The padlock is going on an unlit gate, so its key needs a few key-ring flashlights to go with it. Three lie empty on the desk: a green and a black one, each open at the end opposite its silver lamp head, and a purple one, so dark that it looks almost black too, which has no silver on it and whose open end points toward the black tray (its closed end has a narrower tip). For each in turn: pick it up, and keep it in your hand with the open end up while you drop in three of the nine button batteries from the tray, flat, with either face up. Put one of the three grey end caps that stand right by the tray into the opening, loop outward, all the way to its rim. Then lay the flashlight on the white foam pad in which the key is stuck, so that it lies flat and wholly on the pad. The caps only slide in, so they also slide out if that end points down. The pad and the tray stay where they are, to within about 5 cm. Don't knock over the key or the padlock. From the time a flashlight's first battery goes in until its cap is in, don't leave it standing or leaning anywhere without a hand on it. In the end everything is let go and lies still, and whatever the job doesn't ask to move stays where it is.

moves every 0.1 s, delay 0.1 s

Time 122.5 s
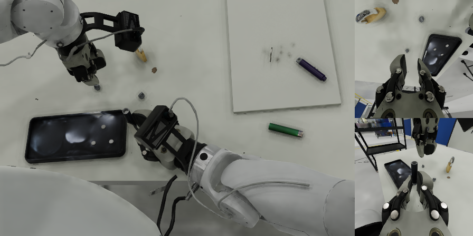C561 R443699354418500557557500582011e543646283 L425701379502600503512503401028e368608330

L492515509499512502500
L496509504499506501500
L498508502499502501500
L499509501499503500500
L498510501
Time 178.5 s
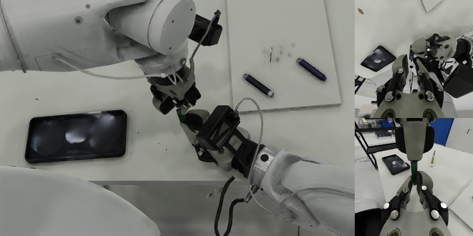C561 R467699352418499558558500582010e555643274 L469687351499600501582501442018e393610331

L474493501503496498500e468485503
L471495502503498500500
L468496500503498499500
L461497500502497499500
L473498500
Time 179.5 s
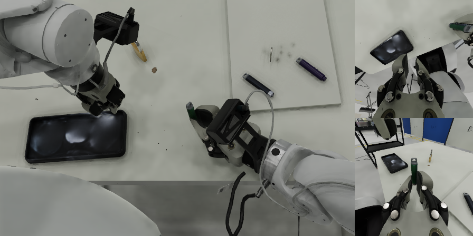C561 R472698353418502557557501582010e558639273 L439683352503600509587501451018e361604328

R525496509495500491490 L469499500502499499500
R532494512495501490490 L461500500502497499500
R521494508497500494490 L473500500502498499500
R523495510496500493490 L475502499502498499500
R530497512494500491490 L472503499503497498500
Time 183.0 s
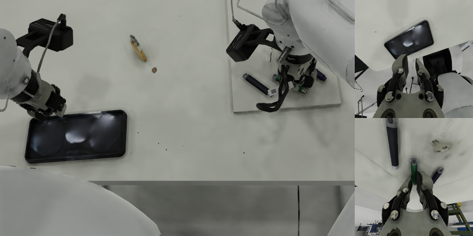C561 R521715372501600500557500582010e543621304 L416684353506599516590501457018e340602316

R500502499
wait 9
R500501500
R500500500
R500500500500500500514
R500500500500500500514
R500500500500499500512
hold
hold
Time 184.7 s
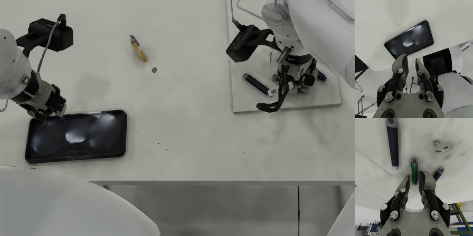C561 R521715372501600499557500583023e543620304 L416684353506599516590501457018e340602316

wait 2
R500492501
R500485500
R504472499
R508464497
R513464496505502506500
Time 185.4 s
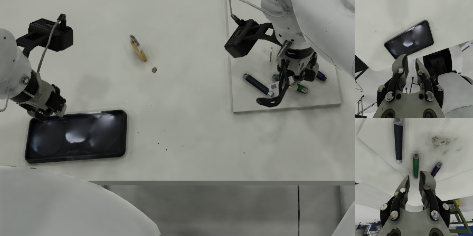C561 R521708371501600499556501583023e547618302 L416684353506599516590501457018e340602316

R517470493509504512500
R526475488510505515500
R530478485511505515500
R533483482510504513500
R531489481507503511500
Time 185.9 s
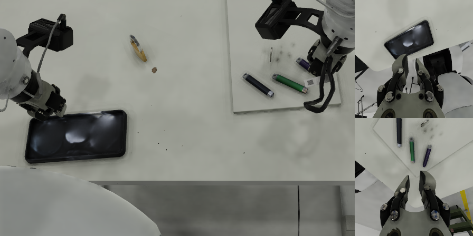C561 R530694367480597516560499580023e565612286 L416684353506599516590501457018e340602316

R526492484505503509500
R517496490503502505500
R514497491503502503500
R512497492503501504500
R514498491502501504500
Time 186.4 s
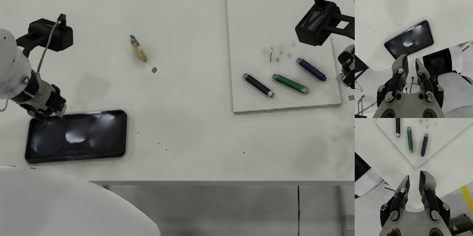C561 R539691361469592525563500578023e573609272 L416684353506599516590501457018e340602316

R512499493502501503500
R510499495
R508499495501501502500
R507498496502501502500
R508499495501501502500
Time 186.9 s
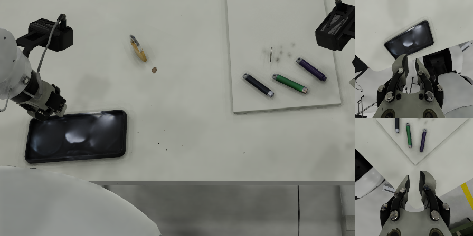C561 R543690359465589529564500577023e575608266 L416684353506599516590501457018e340602316

R507499495501501502500
R506499497
R504500498
hold
hold
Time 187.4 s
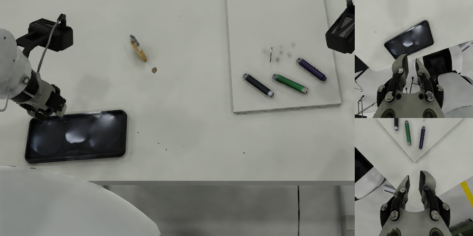C561 R545690357464588530565500576023e576608264 L416684353506599516590501457018e340602316

hold
hold
hold
hold
hold
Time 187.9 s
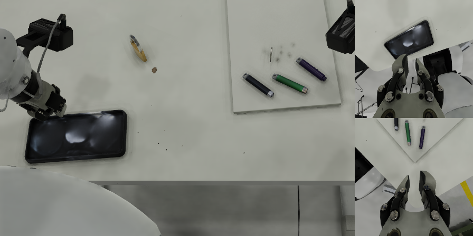C561 R545690357464588530565500576023e576608264 L416684353506599516590501457018e340602316

hold
hold
hold
hold
hold
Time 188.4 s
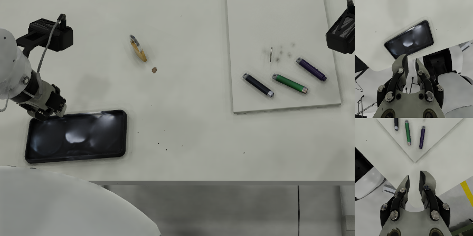C561 R545690357464588530565500576023e576608264 L416684353506599516590501457018e340602316

done
